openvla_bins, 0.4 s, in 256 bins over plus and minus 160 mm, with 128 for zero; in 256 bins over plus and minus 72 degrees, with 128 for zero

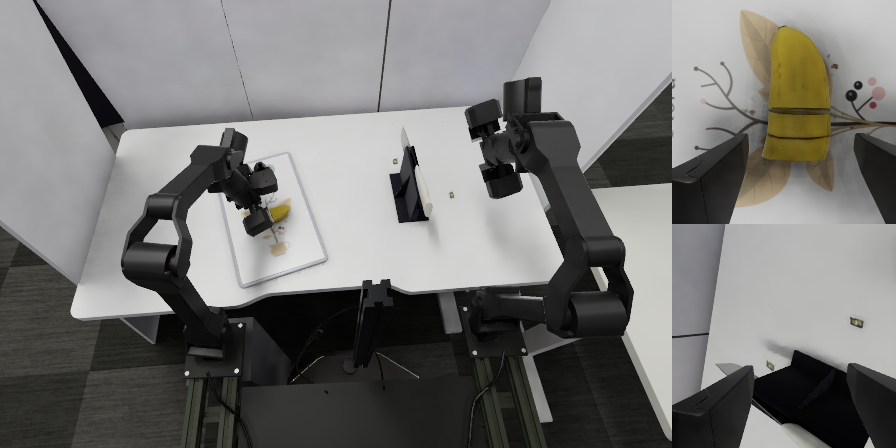R 308 -153 776, 0 -12 99, 33 94 12, 50. L -189 -33 916, 26 38 89, 41 79 -45, 57. Camera 840, -2 -48 -88

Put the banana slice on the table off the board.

128 128 128 128 128 128 148 128 136 142 128 128 128 172
